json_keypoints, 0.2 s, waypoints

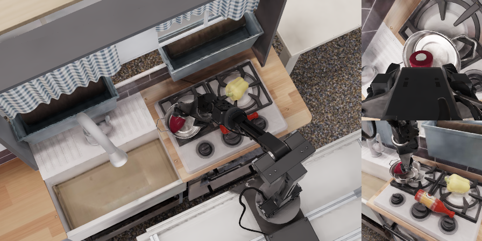R 284 99 86, 31 31 -90, -62 -65 -44, 56. Camera -77 281 1429, 26 -12 -96, -42 -91 0
{"arm": {"points": [246.7, 61.7, 193.8, 307.8, 123.3, 102.6, 260.7, 73.9, 69.3]}}

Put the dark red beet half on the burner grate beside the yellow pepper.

{"arm": {"points": [258.7, 69.1, 178.3, 319.0, 130.8, 86.6, 272.6, 80.4, 53.7]}}
